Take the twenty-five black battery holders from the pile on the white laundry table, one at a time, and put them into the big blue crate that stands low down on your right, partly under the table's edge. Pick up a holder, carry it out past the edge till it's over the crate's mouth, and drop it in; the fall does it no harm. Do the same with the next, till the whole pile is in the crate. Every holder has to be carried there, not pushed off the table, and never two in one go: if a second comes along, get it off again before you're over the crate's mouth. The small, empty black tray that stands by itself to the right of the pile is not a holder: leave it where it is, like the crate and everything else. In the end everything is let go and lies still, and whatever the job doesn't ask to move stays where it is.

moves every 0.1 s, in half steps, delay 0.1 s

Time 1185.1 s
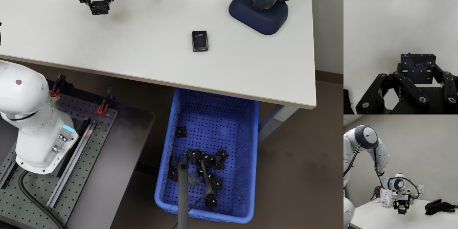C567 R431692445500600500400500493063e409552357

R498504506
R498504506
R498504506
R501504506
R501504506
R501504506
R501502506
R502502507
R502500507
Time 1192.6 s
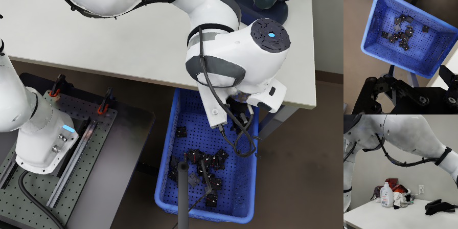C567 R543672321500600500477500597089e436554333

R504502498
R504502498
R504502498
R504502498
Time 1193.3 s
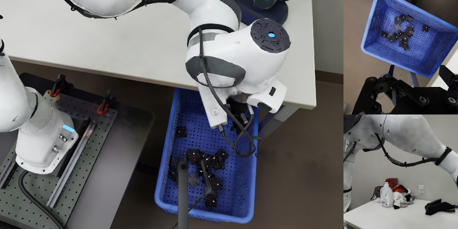C567 R543672321500600500477500597089e436554333

hold
hold
hold
hold
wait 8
done
